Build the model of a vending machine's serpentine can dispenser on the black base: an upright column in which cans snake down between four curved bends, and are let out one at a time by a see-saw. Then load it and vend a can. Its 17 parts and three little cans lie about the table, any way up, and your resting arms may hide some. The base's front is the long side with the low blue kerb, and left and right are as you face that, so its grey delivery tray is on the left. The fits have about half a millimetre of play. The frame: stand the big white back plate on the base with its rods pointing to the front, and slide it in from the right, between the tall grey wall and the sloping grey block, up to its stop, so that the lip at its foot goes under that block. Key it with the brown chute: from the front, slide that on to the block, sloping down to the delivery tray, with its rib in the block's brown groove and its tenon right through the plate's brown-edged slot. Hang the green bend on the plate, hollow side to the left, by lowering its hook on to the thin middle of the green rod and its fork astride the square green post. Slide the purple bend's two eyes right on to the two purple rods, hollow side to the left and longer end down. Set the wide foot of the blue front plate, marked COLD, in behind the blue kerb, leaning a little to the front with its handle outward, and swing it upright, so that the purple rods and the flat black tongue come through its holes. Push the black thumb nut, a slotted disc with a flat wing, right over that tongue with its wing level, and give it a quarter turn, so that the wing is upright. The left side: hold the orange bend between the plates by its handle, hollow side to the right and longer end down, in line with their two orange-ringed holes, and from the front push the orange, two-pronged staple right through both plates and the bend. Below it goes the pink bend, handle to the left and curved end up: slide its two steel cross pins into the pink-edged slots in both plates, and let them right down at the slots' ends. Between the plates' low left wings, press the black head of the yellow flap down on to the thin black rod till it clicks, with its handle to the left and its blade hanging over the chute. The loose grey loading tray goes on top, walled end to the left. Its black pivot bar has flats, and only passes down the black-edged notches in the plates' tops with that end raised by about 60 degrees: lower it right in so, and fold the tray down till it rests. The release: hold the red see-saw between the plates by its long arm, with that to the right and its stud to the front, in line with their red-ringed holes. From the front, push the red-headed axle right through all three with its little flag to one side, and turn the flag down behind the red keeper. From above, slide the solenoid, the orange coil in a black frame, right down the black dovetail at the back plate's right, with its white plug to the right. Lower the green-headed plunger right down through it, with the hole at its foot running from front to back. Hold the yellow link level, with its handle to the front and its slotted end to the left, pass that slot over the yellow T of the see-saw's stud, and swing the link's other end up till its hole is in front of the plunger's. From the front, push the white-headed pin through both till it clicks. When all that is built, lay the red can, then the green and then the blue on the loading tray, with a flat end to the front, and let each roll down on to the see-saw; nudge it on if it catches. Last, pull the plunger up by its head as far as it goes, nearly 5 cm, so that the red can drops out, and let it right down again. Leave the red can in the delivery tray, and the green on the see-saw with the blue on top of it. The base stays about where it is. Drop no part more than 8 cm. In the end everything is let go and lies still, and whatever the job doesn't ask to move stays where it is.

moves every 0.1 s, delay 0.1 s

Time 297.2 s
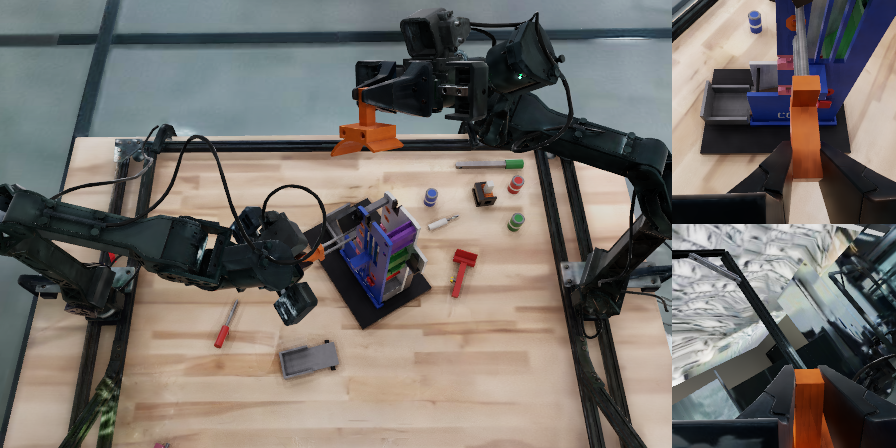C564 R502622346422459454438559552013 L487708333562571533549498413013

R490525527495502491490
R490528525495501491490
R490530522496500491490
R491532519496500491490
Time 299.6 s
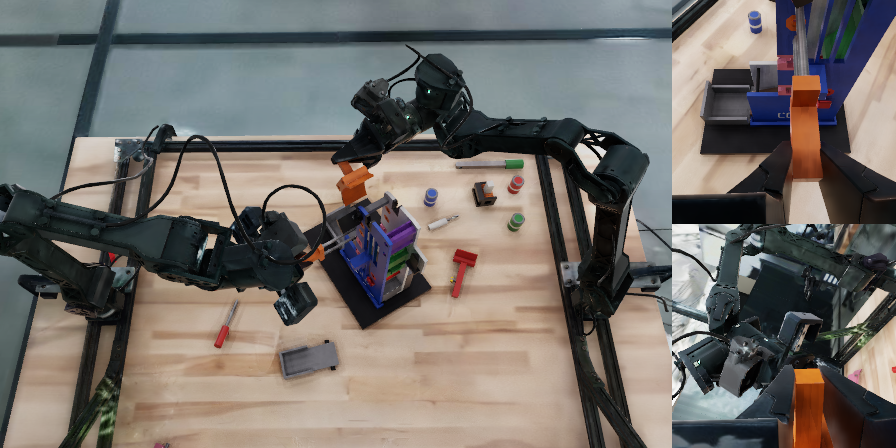C564 R497690367417496444480595523013 L487708333562571533549498413013

R503519498496497495490
R503520497496497495490
R502516498497497496490
R501511499498498497490
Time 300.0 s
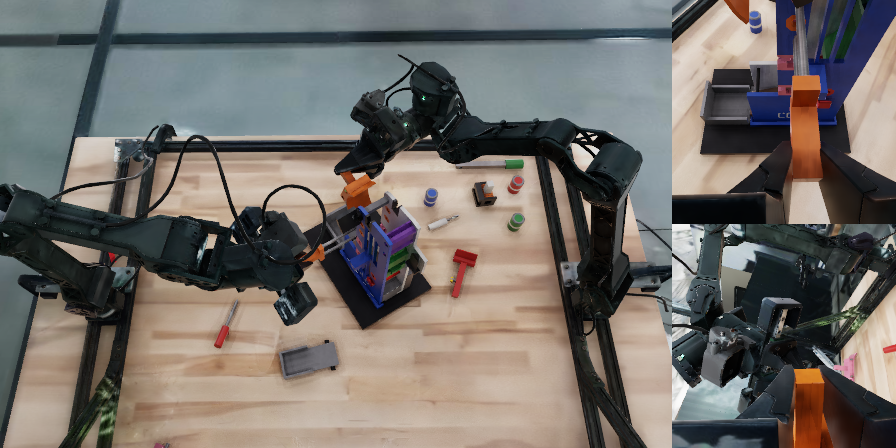C564 R498697366419498442485597518013 L487708333562571533549498413013

R502509499498499498490
R502508499498499498490
R501508499498499498490
R501506499499499498490
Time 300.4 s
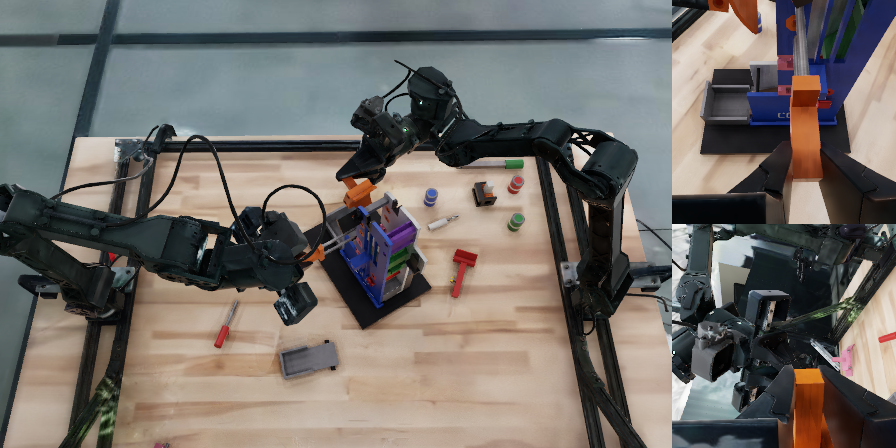C564 R499701365420499440488598515013 L487708333562571533549498413013

R501506499499499498490
R501506499
R501506499499499499490
R501505500
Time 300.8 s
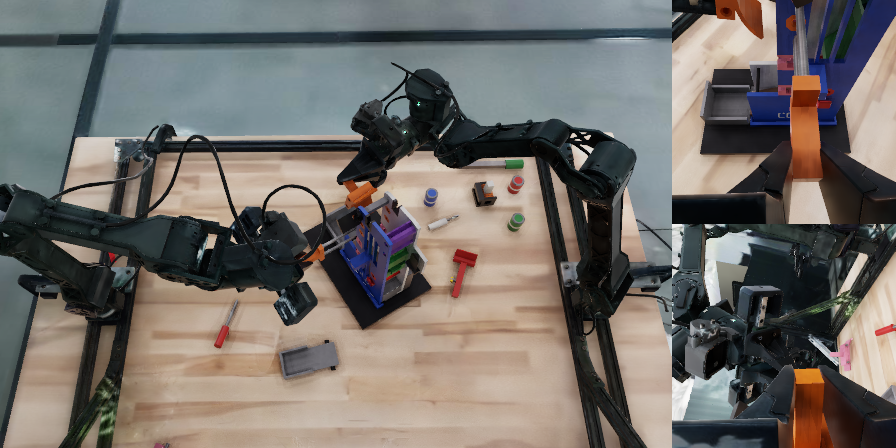C564 R499703365421500439490599514013 L487708333562571533549498413013

R501502500
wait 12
R501500499
R502501496
R502500497
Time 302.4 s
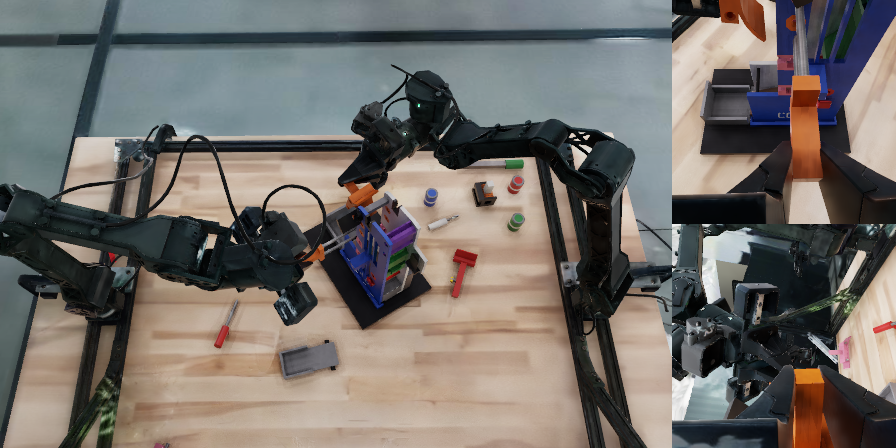C564 R500704364421500439490599513013 L487708333562571533549498413013

R502501497
R502501497501500500490
R502501497
R501500497
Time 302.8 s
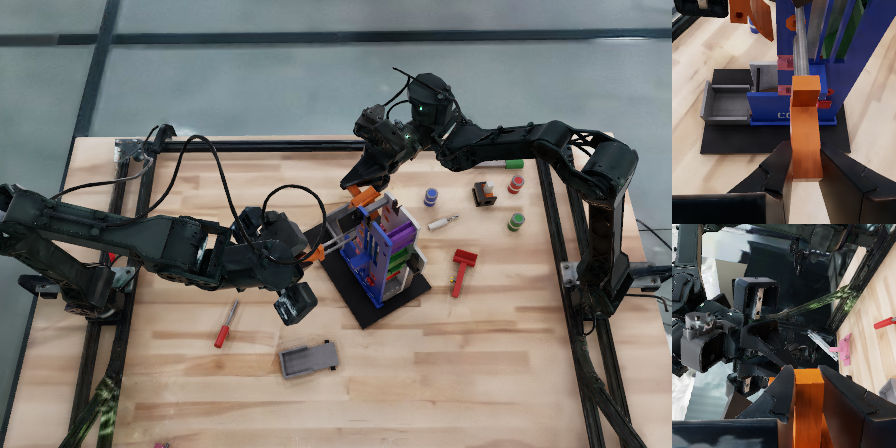C564 R501704363421501438490599513013 L487708333562571533549498413013

R500500497
R500501496
R500501495
R501500497500502500490
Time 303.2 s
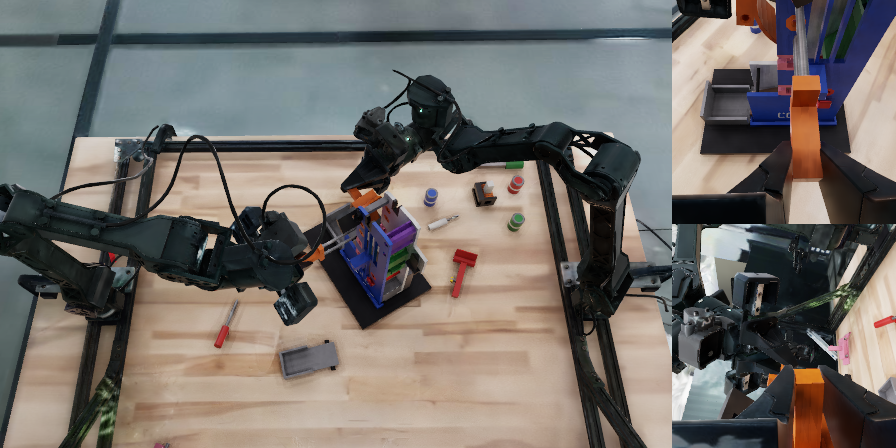C564 R501704362421501438490599514013 L487708333562571533549498413013

R502500499500503500490
R502501500500504500490
R502501499500504500490
R503500499500504500490
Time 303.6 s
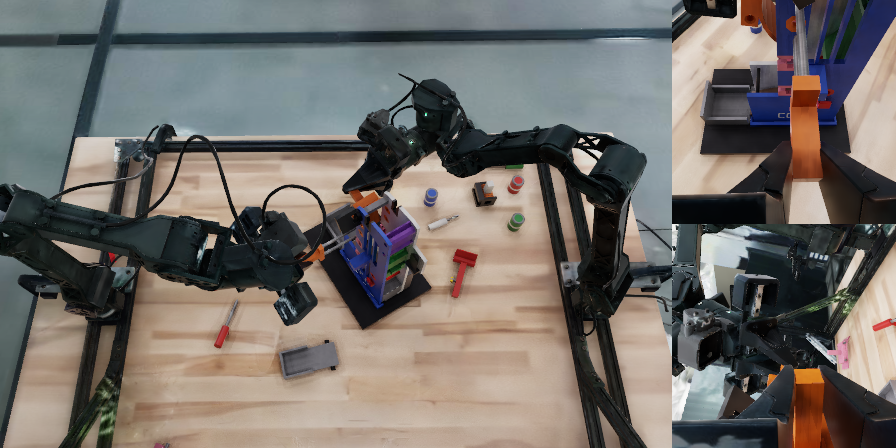C564 R501704361419501442491599514013 L487708333562571533549498413013

R504500499500504500490
R504500498
R503501497498501499490
R502502496495500497490
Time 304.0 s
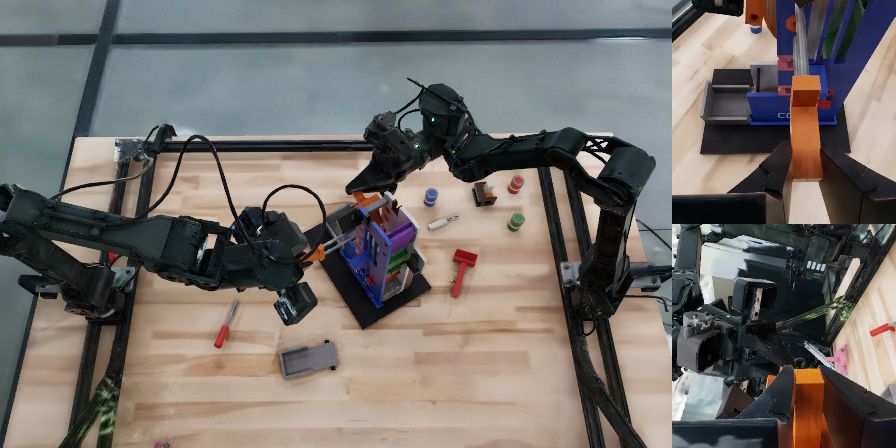C564 R503704361416501445492599515013 L487708333562571533549498413013

R502503496493500496490
R502502497495500497490
R502502497495500497490
R502503496494500497490
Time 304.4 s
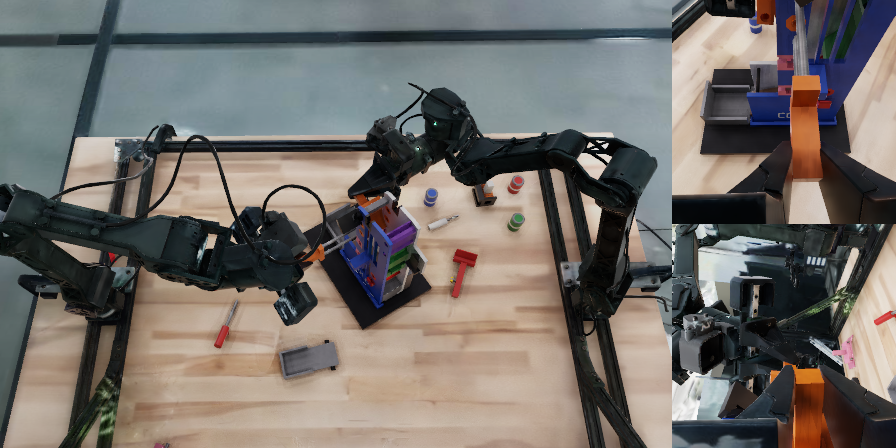C564 R504705359416501445496600507013 L487708333562571533549498413013

R502503496493500496490
R502502497495500497490
R502502497498501498490
R503501496
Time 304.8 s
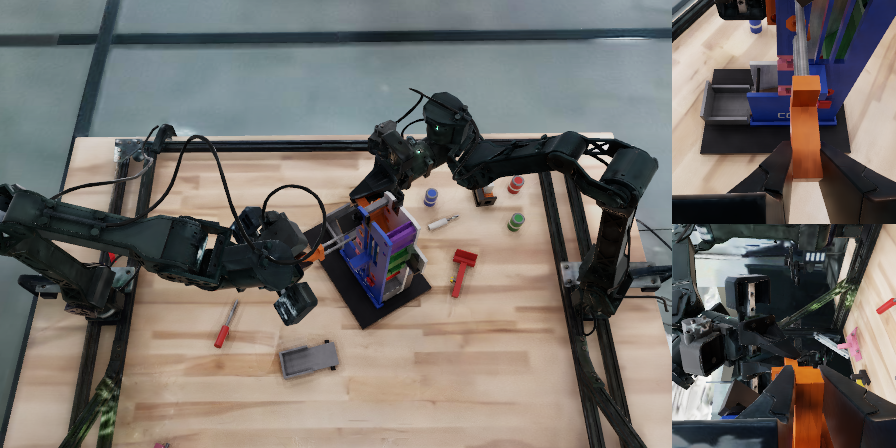C564 R505706357416500445501600499013 L487708333562571533549498413013

R502500496
R502500496
R502500495
R503501496
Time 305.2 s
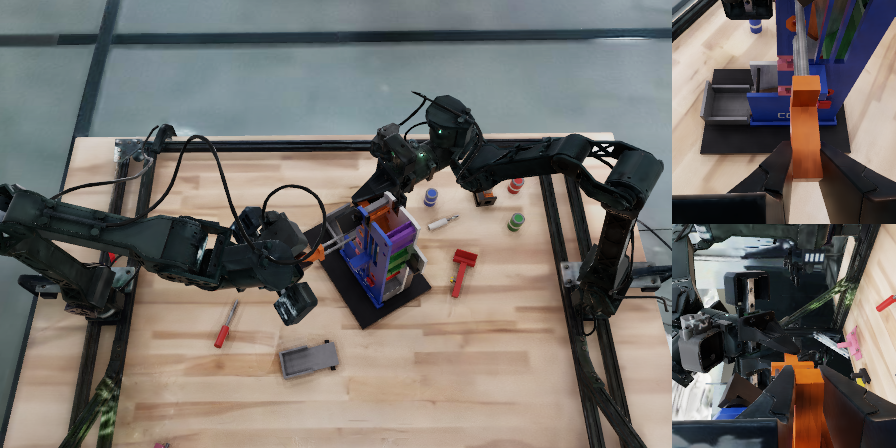C564 R505706356416501446501600499013 L487708333562571533549498413013

R503501496
R503500496
R501500498
hold
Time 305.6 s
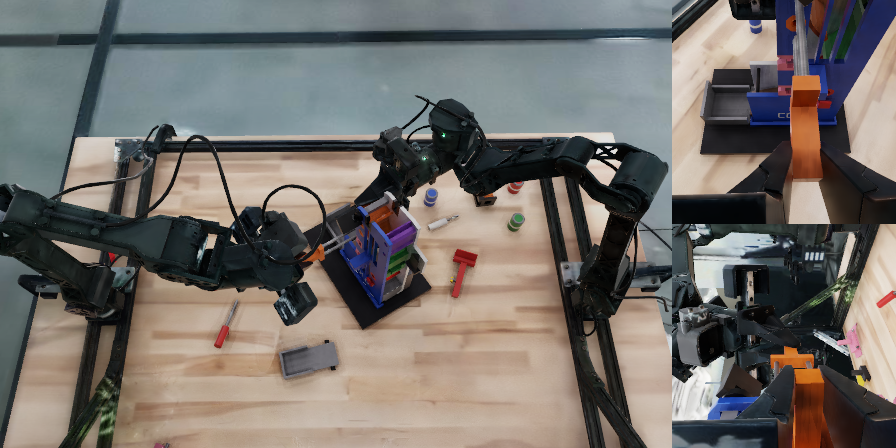C564 R506706354416501446501600499013 L487708333562571533549498413013

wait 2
L502501501
L503501503
L503501502501500500490
L503500501
L504500502501501499490
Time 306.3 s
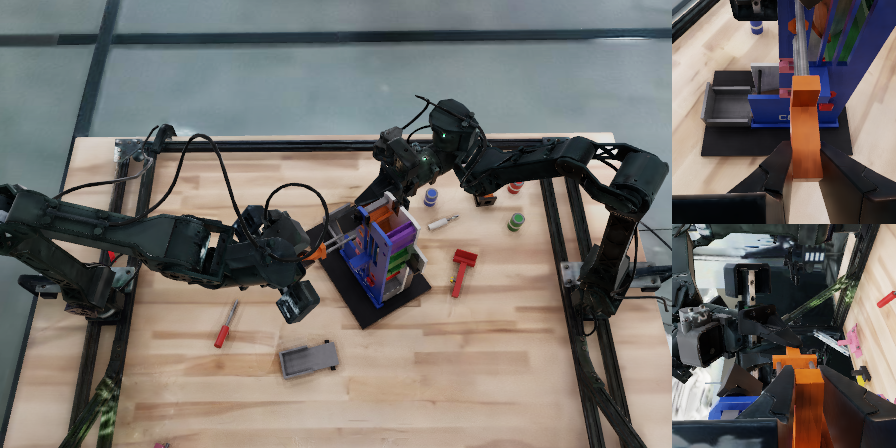C564 R506706354416501446501600499013 L488709334562571534549498413013

L503500502
L503501502
L504500502
L503500502
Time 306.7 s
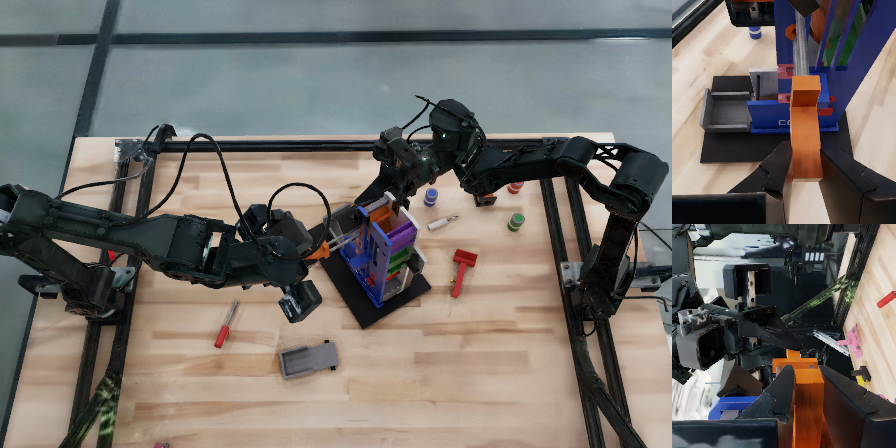C564 R506706354416501446501600499013 L489709334563570534548499412013

L503499502
L504500502
L503500501
L503500501
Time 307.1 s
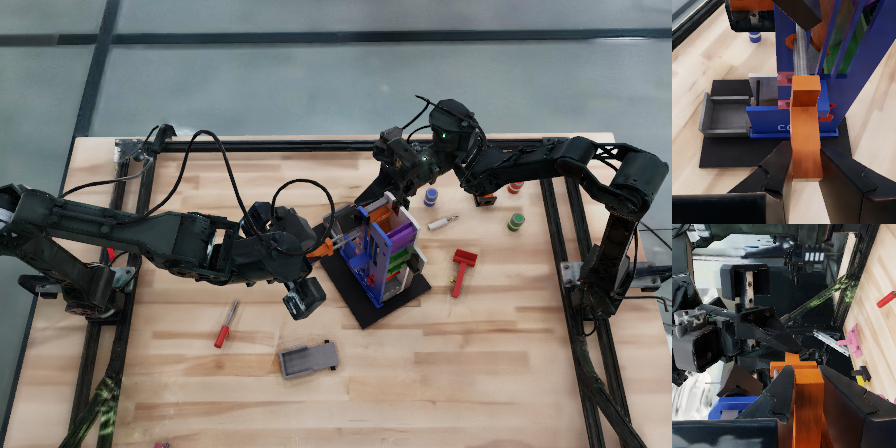C564 R506706354416501446501600499013 L491708335563570534548498412013

L504501502
L503500502
L503501501
L504500502
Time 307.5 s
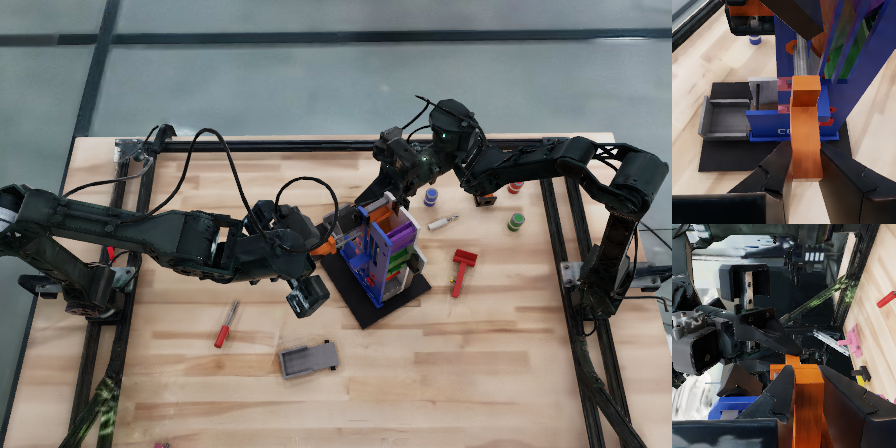C564 R506706354416501446501600499013 L492708336563570534548498413013

L504501502
L504501502
L504500502
L504501503
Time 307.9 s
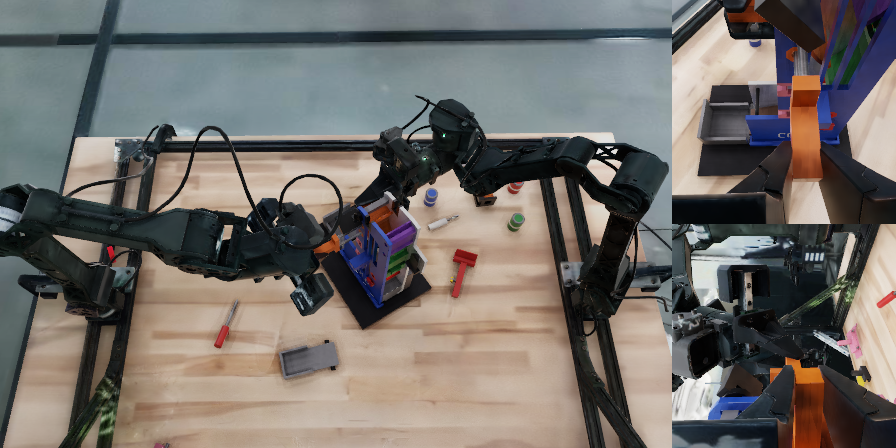C564 R506706354416501446501600499013 L493708337563570534548498413013

L504500503
L504501502
L504500502
L504500502
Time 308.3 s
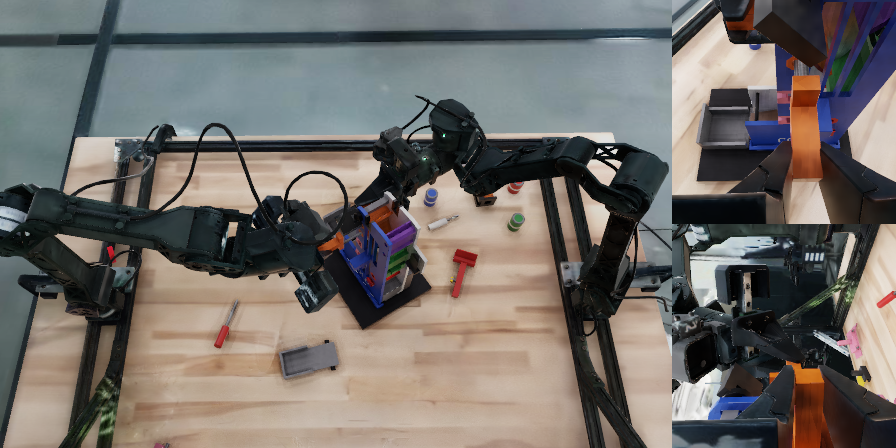C564 R506706354416501446501600499013 L495708338563570534548498413013

L505500502
L504500503
L504501503
L504501502
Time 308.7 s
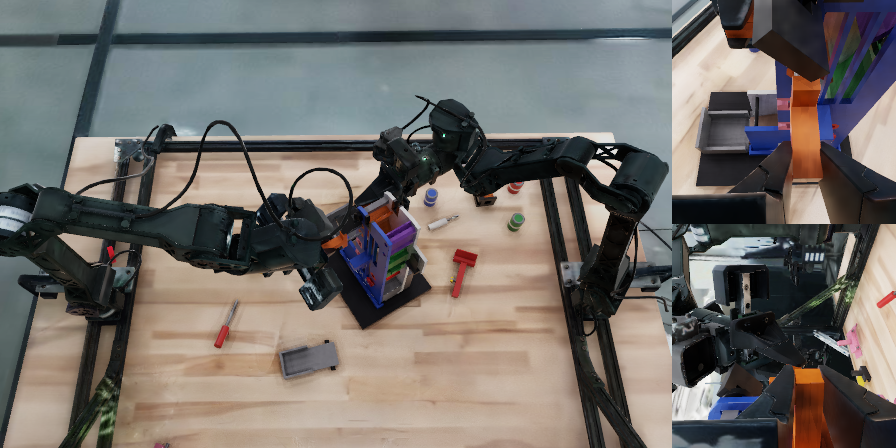C564 R506706354416501446501600499013 L496708339563570533548498412013

L500500500
L500500500
hold
hold
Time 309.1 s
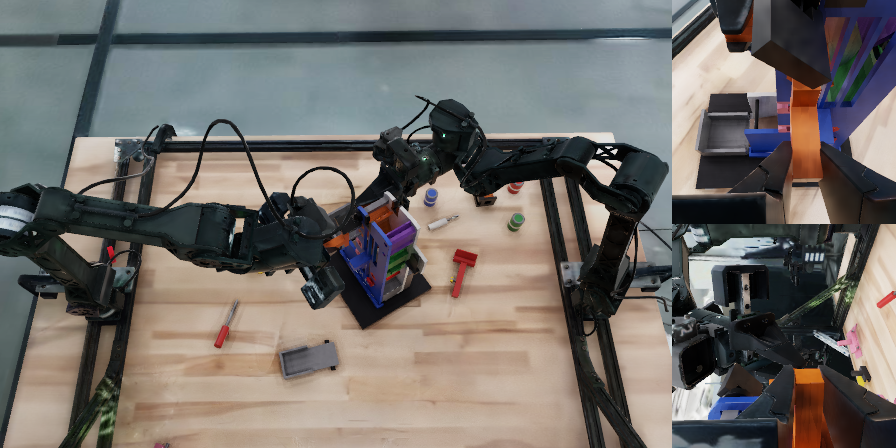C564 R506706354416501446501600499013 L497708339563570533548498412013

hold
L502500501
L504500502
L505500502
L500500500
L500500500
hold
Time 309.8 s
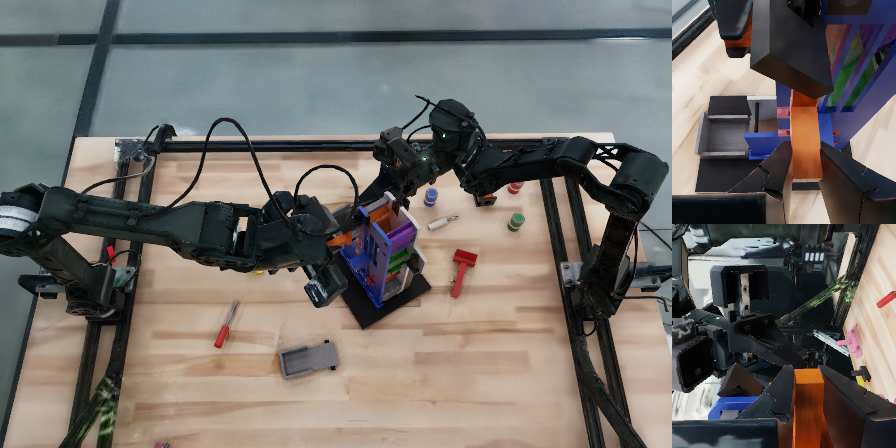C564 R506706354416501446501600499013 L498708340563570534548498413013

hold
hold
hold
R500500500499499500514 L499500499
L497500498
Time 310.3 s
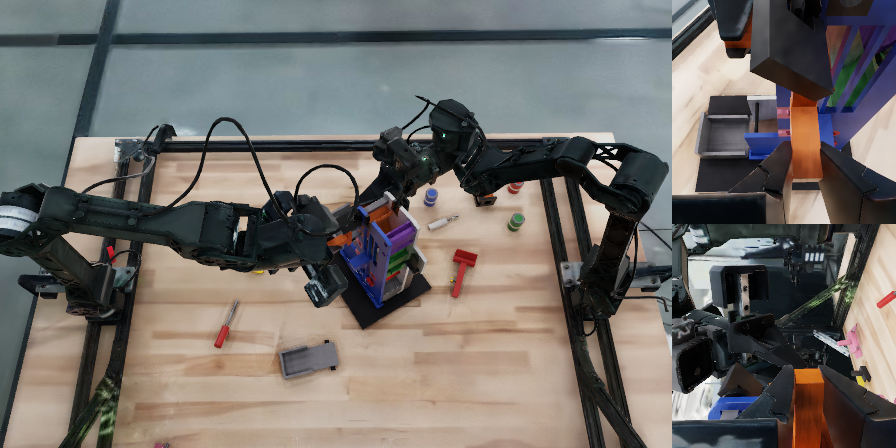C564 R506706354416501446501600499013 L498708340563570533548498413013

L496501498
R500500500500500500492 L495501497
R500500499500500500491 L496501498
R501500500500500500494 L498501499
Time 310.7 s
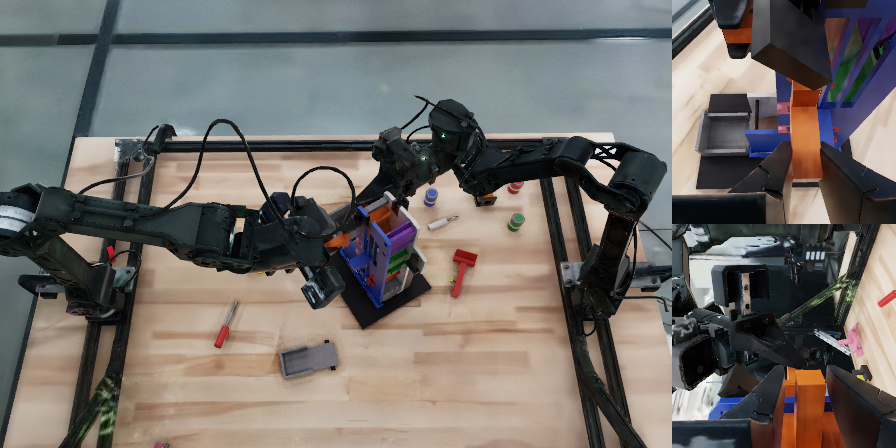C564 R506706354416500445501600499020 L497708339563570533548499412013

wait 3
L501500500
L502500502
L502500502
L503500501
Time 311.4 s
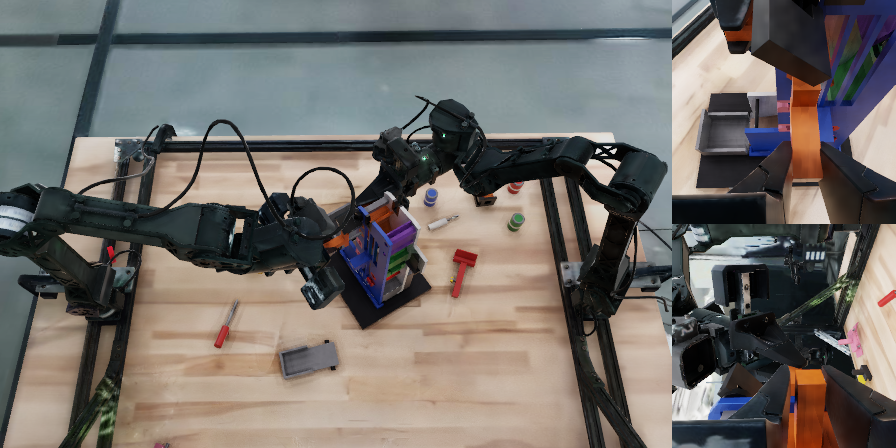C564 R506706354416500446501600499017 L497708339563570533548498412013

L503500502
L504500502
L504500502
L504500502
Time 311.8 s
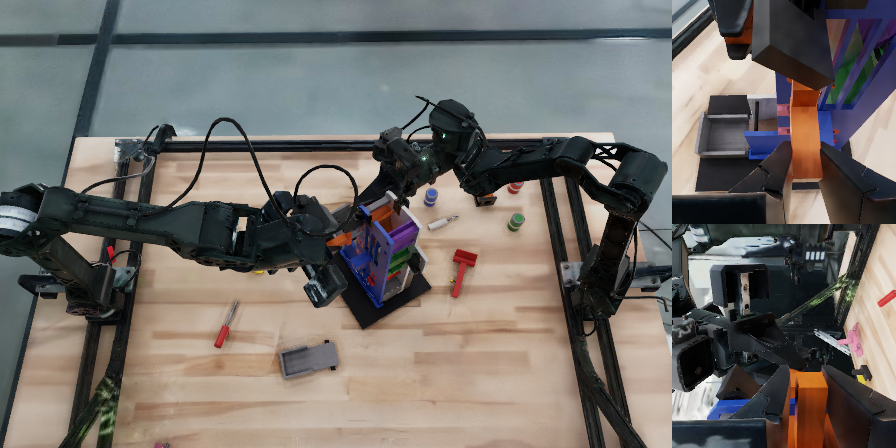C564 R506706354416500446501600499017 L498708340563570533548498412013

L505500503
L505500503
L505500503
L505499503
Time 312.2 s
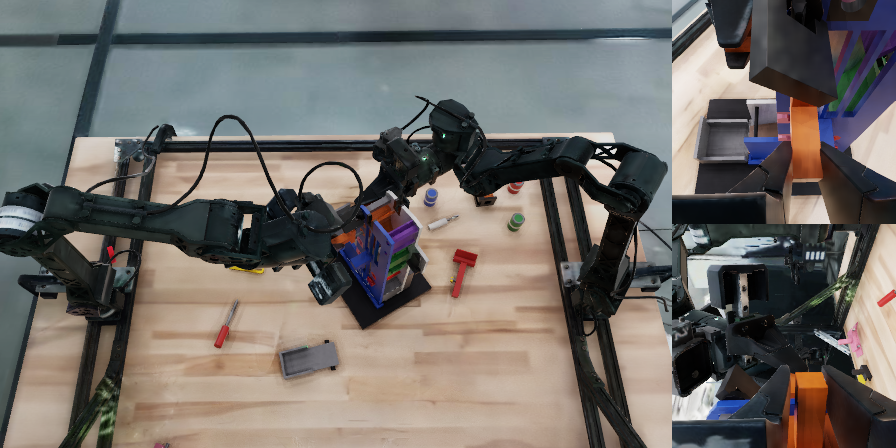C564 R506706354416500446501600499017 L500708341563570533548498412013

L503500501
L503499502
L504500502
L504500502
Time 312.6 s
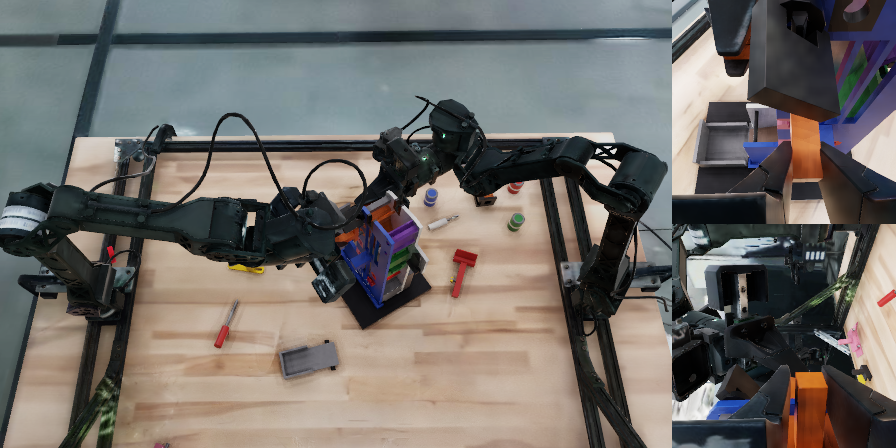C564 R506706354416500446501600499017 L501708341563570533548498412013

L503500502
L503499502
L504499502
L504500502
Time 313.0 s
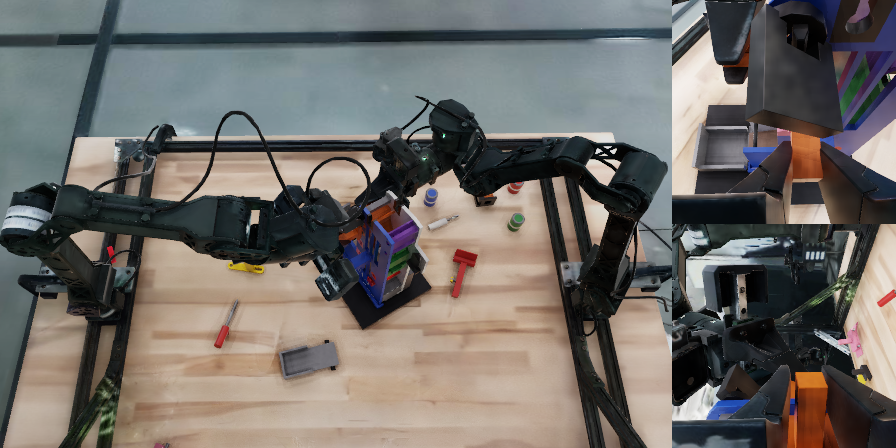C564 R506706354416500446501600499017 L502708342563570533548498412013

L504500502
L504500502
L502500502
hold
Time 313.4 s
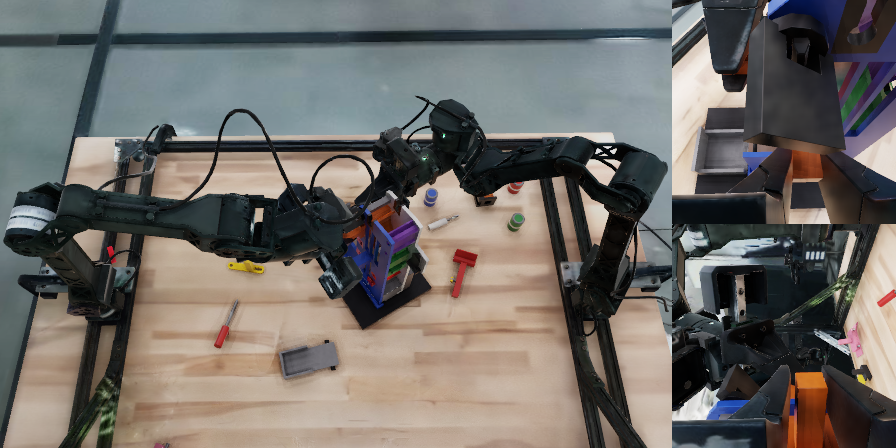C564 R506706354416500446501600499017 L503708343563570533548498412013

L500500500
L500500500
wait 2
R500500500500500500512 L500499500500500500517
R499500500500500500512 L500499500500500500517
R500500500500500500507 L500500500500500500514
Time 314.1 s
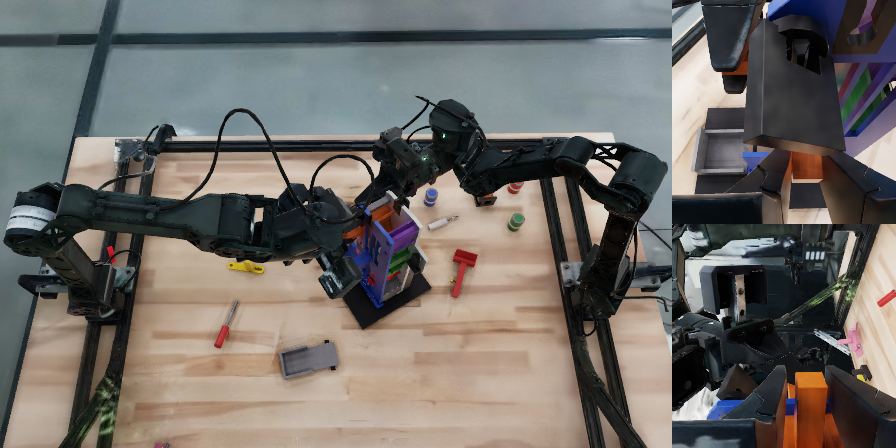C564 R506706354416500446501600499024 L503708343563570533548498412020

hold
hold
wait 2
R505500503 L497496498
R510501506 L493492496
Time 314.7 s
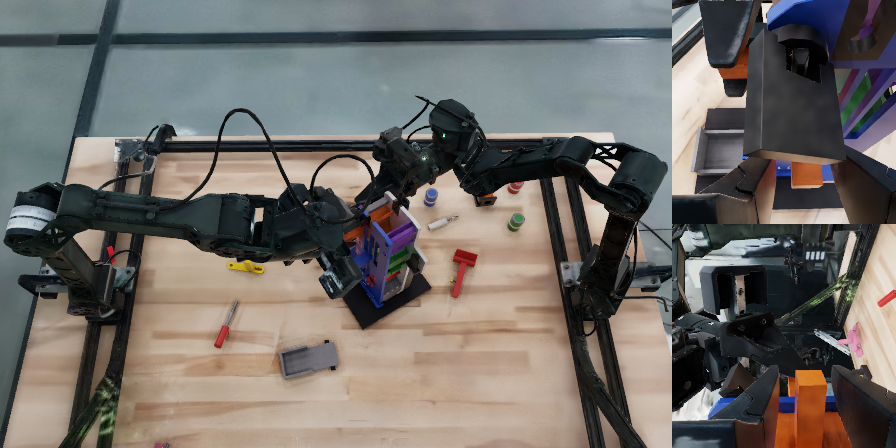C564 R507706354416500445501600499028 L503708343563571533548498412028

R511500507 L491490495
R511500508500501499500 L491489495499500498500
R511499509500502499500 L492489495498499497500
R511499510499503499500 L492490496497499497500
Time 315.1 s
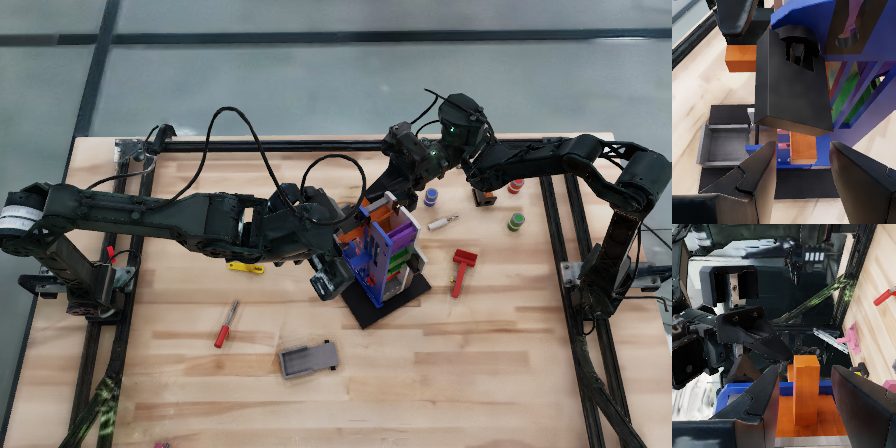C564 R511706357416501446502600499028 L500705341563570533548498412028

R511499510499503499500 L492490496497499497500
R509499508 L494493498498499498500
R504498509498505497500 L497495498495498495505
R500497512497509494500 L498496499492497492505
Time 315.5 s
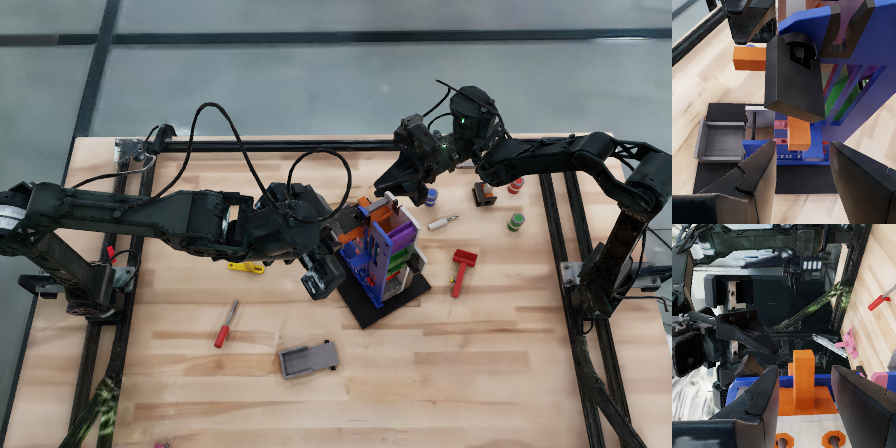C564 R515705361414501449503600497028 L498701339566569531549492413029

R499496515497511493500 L498496499491497490500
R501497516497512493500 L499496501490497489500
R502498516497512492500 L499496501489497488500
R502499512497510493500 L499497502491498491500
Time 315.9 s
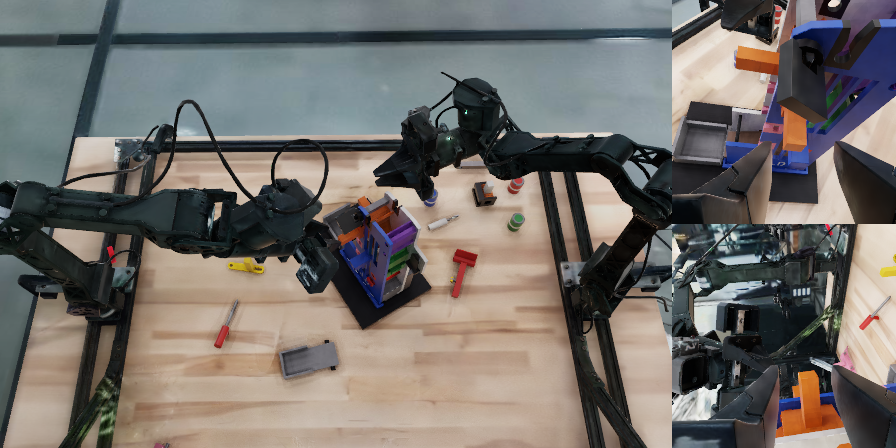C564 R515704366408508462512599492028 L497700339573562527551475418032

R504499511497511492500 L498496502490498490500
R507500512497513490500 L497495502488498487500
R510501506497514487500 L497495502487497485500
R511502500497514486500 L496495502487498485500
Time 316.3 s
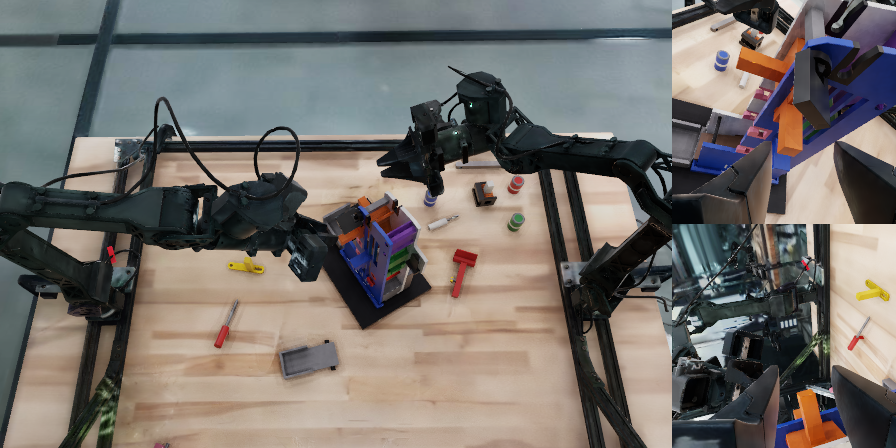C564 R517704371405520477523596485028 L497698340582553520548455425032

R510501493498510488500 L496495502489499488500
R509501490499506490500 L496495502492499491500
R508501488499504492500 L496496501494500493500
R508501488499505492500 L496497502494500493500
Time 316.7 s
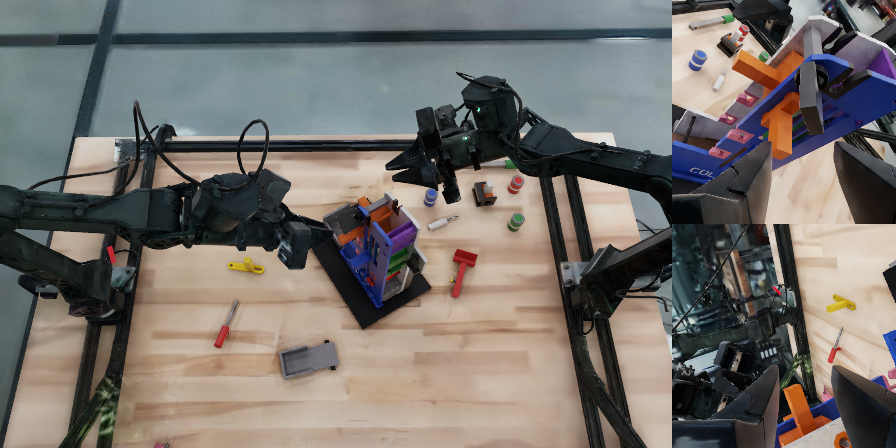C564 R521704368407535488537591479028 L496696340589542516541438433032

R505502493499503495500 L498498501495500495500
R506501493500502495500 L498497500496500496500
R508501491500502495500 L497498500496500496500
R509502488500502494500 L496497501496500495500
